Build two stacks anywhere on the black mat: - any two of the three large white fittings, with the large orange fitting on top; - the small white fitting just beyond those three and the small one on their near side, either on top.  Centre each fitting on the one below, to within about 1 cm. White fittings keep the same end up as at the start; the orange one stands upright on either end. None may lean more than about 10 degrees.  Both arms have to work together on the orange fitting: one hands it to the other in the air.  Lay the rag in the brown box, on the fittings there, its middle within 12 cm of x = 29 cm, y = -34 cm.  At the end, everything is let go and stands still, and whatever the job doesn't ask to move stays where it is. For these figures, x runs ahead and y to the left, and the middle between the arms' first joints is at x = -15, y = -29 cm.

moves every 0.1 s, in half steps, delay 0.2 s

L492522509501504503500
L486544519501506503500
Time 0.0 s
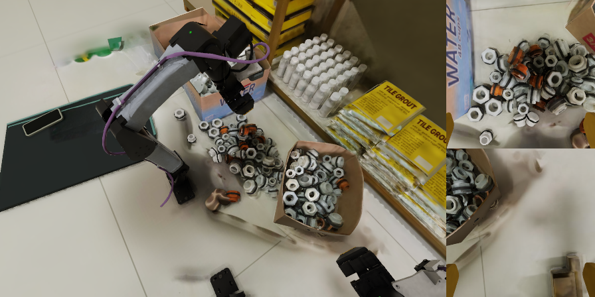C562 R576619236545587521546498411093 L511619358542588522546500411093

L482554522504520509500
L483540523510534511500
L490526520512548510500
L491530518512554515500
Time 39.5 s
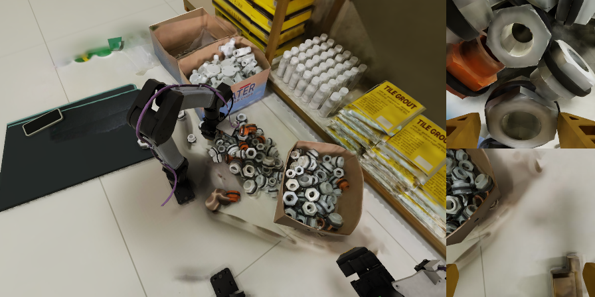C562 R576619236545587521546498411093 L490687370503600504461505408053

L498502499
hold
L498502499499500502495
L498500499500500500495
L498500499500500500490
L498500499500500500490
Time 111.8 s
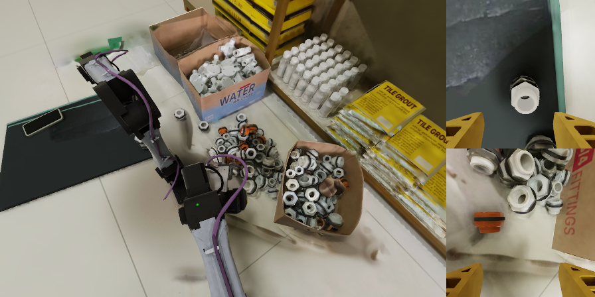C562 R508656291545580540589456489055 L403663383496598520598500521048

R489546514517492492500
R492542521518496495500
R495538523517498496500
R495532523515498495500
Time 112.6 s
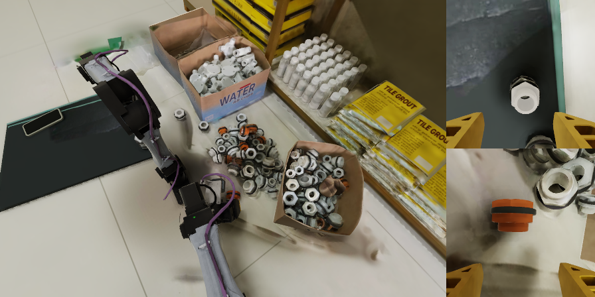C562 R506676289545578544588453493055 L403663383496598520598500521048

R500506512509500494500
R500504512507500493500
R501504510506498494500
R499504509506498494500
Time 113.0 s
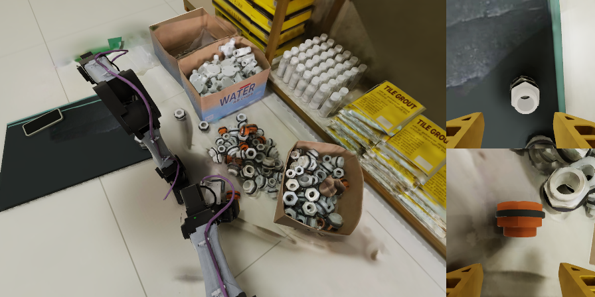C562 R506680290545577545588454492055 L403663383496598520598500521048

R500500507506500494500
R499494509506500494500
R500490507506500494500
R500488507506498494500
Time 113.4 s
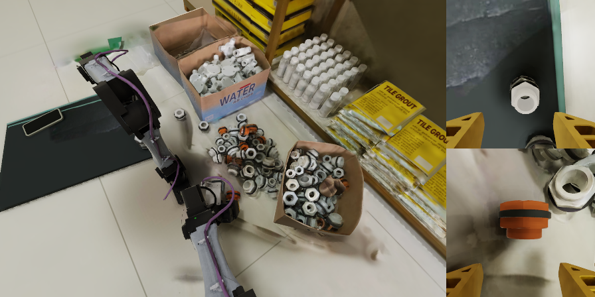C562 R506682290545577546588454492055 L403663383496598520598500521048

R501490506504498493500
R501488506504500493500
R501488506504500493500
R501488506504500493500
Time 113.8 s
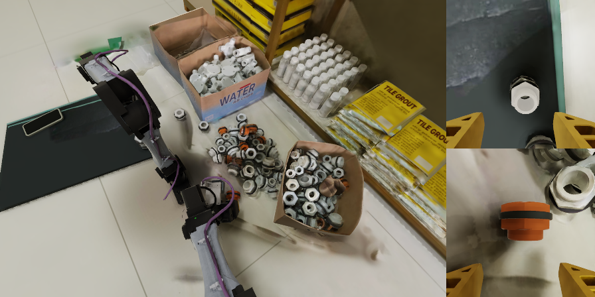C562 R505682291544577546588454492055 L403663383496598520598500521048

R501488506504500493500
R501488506504500493500
R501488506504500493500
R501488506504500493500
R501488506504500493500
R501490506503500495500
R501490506
R500492504
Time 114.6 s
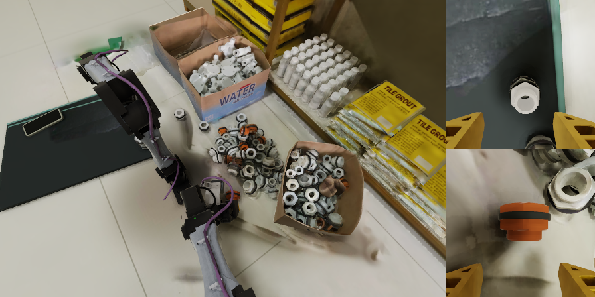C562 R506682291545576547588453492055 L403663383496598520598500521048

R500494504
R500494504
R498494503
R498494503
R498494503
R498494503
R498494503
R498494503
R500494504
R500494504
R507506519
R512514529
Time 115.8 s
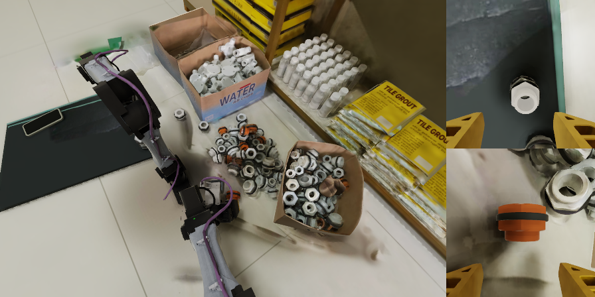C562 R506682291546575547587451492055 L403663383496598520598500521048

R513512532
R514510535
R511508535507500504500
R509512534507500504500
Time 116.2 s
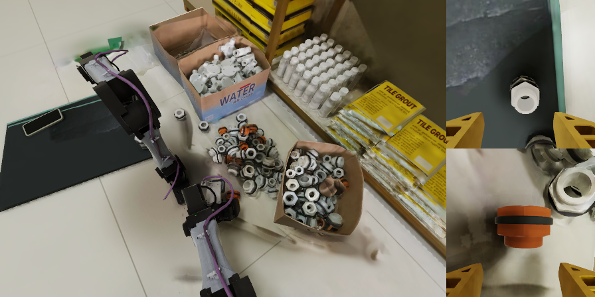C562 R507684292548575545586450493055 L403663383496598520598500521048

R506508525507500504500
R505508522506500506500
R504508519504500505500
R510514518
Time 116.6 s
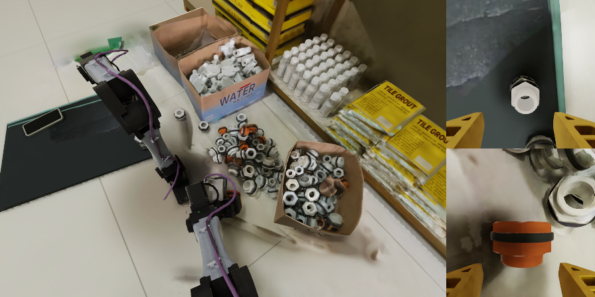C562 R509686295548574546586450491055 L403663383496598520598500521048

R508514514
R507512516
R505512515503498507500
R504512512501498506500
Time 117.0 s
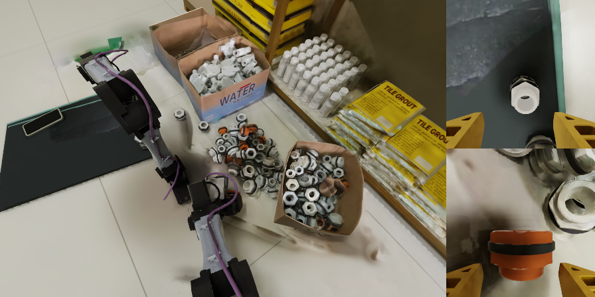C562 R510687297549574547586449491055 L403663383496598520598500521048

R502510508501498506500
R501510506501498506500
R501508503498498506500
R502510501498500506500
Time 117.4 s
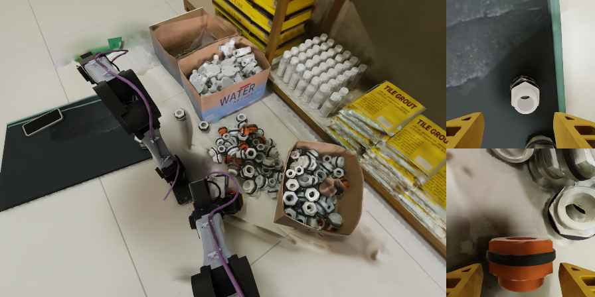C562 R510688298549573548586449490055 L403663383496598520598500521048

R503510499498500506500
R503510499
R503510499
R503510499
R503510499
R501508498
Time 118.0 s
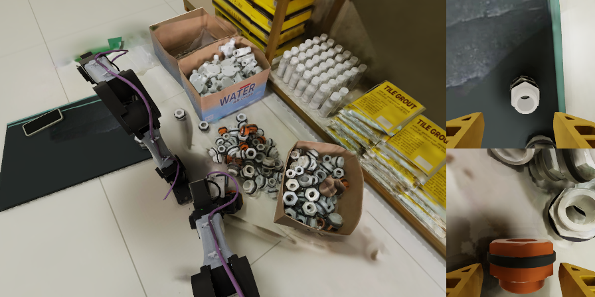C562 R510688298548573548586450490055 L403663383496598520598500521048

R499508497
R498506496
R500506496
R500506496
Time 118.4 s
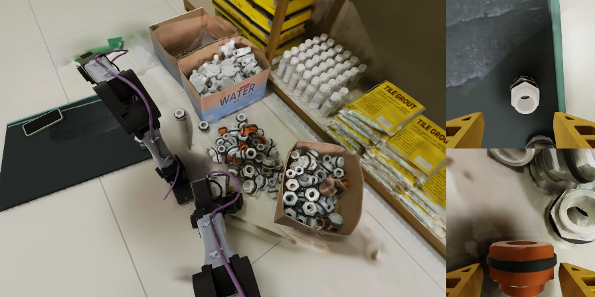C562 R510688299547574548587452490055 L403663383496598520598500521048

R500506496
R500506496
R500506496
R500506496
R500504496
R502504497
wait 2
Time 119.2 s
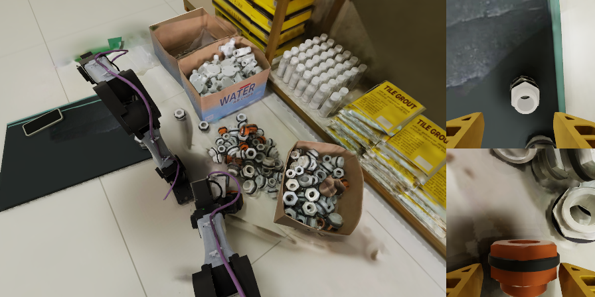C562 R510689299547575548587452491055 L403663383496598520598500521048

R501500498500500500495
R501500498500500500495
R501500498500500500490
R501500498500500500490
R500498500500500500490
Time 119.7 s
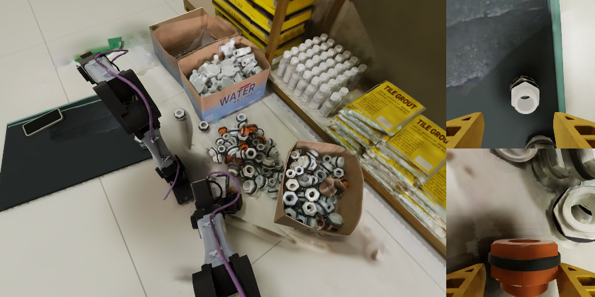C562 R510689298546575548587452491049 L403663383496598520598500521048

R500500500500500500490
R500500500500500500495
R500500500500500500495
R494480494500500500495 L528492508
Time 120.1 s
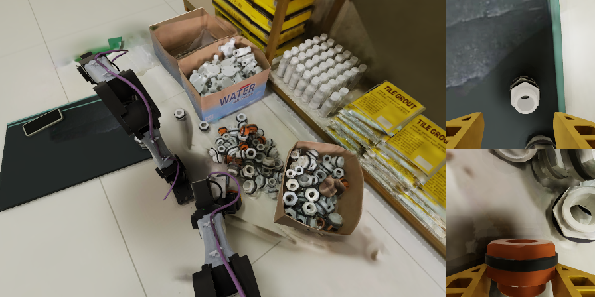C562 R510689298547575548587452491042 L403663383496598520598500521048

R490462489500500500505 L555484518
R490460489 L554484515
R487440487502498501500 L564482507499500497500
R479424492505496503500 L570488497496498495500
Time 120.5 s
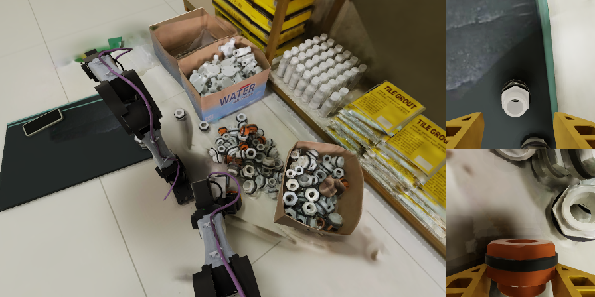C562 R511689297547575547587451491042 L407661386496598522598500518048

R474410493508496505500 L583490496495500492500
R479424499508498505500 L568496493494500494500
R483438497508492510500 L567500483495504490500
R486448496508484514500 L573502478494508487500
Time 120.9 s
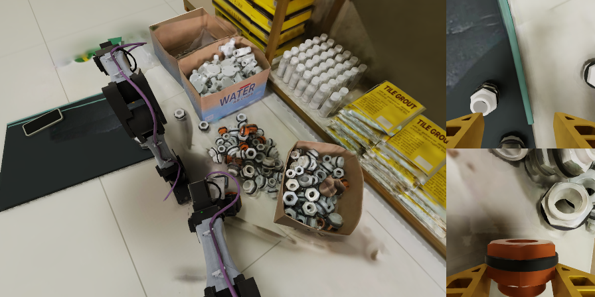C562 R509682295546575548587451493042 L418657389497597524599499514048

R484444495511478516500 L590502474495514482500
R487454494510480514500 L578500481496514483500
R492462495508478514500 L579502476497516482500
R491464499509474515500 L583504470497520479500
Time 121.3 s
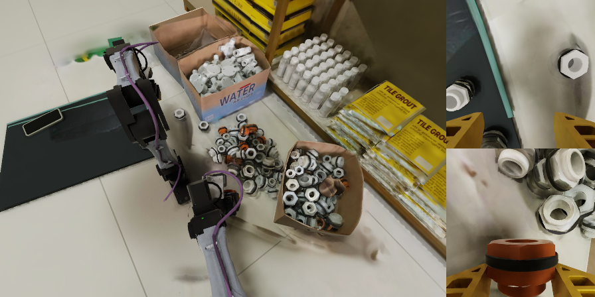C562 R507675295537576554590458497042 L428656387502597523600496508048

R491456504512470519500 L595504465496526476500
R489446510517466522500 L601500460498530473507
R487442518518464523500 L600500457498532473507
R486448519518464521500 L592504456497532475500
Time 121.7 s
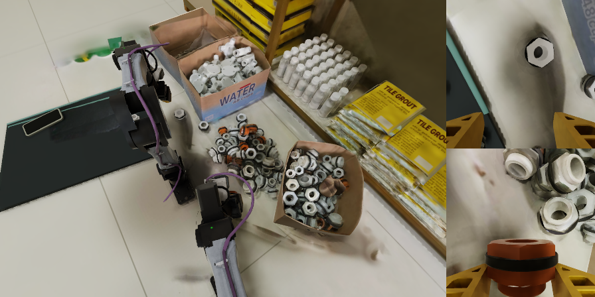C562 R508672294526577558593464506042 L440655385511597523599489497049

R484450521519460522500 L591502453496534472500
R487448525521458523500 L591502449496536472500
R487446525521462523500 L584502449495532473500
R485444531524458522500 L586500446496534472508
